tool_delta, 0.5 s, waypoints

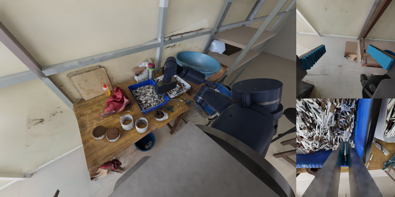R 133 586 521, 0 100 0, 90 0 44, 3. L -542 764 -78, -44 69 57, 78 -1 62, 92. Base. Head -38 50. Camera 656, 1 76 65, 100 -1 0

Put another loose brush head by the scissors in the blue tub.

R507489515500500500514 L500500500 B500500500
